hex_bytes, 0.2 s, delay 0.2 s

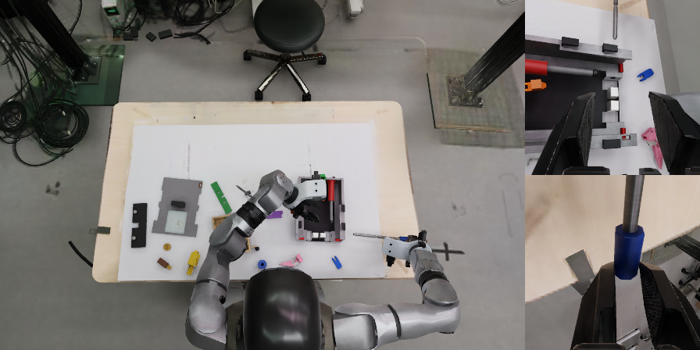R 443 1071 146, 20 87 45, 9 -47 88, 16. L 157 958 205, 69 68 -27, -6 -31 -95, 39. Camera 1115, 1 95 31, 100 -1 0

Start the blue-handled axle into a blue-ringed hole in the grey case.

8217EE8247FD80A7FBFFF8038017FD80080080085A
